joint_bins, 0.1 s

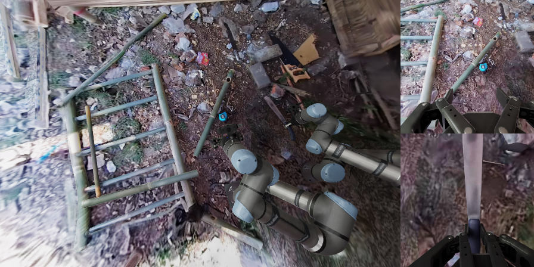R joints -52 -79 -129 -62 90 22, 370 -171 135, 0 -1 -100, 26 -97 1, 27. L joints -44 -53 -111 -86 69 41, 374 343 434, 48 -2 -88, 1 -100 3, 87. Camera 255 494 1256, 19 -5 -98, -26 -96 0

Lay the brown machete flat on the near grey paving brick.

124 115 145 123 128 126 0 128 128 128 128 128 128 255
